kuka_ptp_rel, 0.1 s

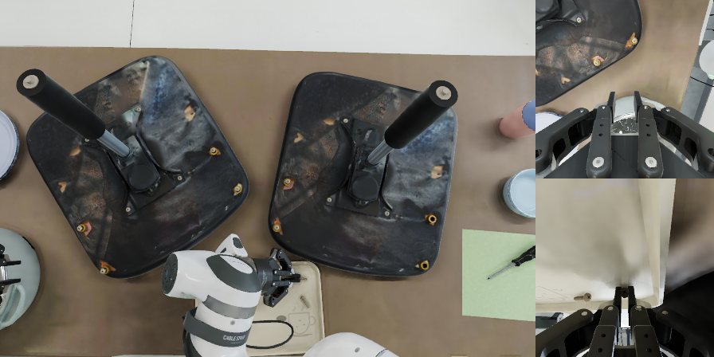R joints 34 34 24 -98 -28 84 -12, 341 -64 18, -11 -70 -70, 99 -15 0, 9. L joints 1 -33 0 -133 -1 100 91, 377 439 273, 0 -1 -100, -100 -7 0, 26. Camera 450 15 874, 15 -1 -99, 1 -100 1

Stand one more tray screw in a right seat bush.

R: PTP_REL {A1 -0.46, A2 -1.51, A3 0.27, A4 -0.33, A5 0.47, A6 -0.76, A7 -0.77}
R: GRIP(0.3)
L: GRIP(25.8)
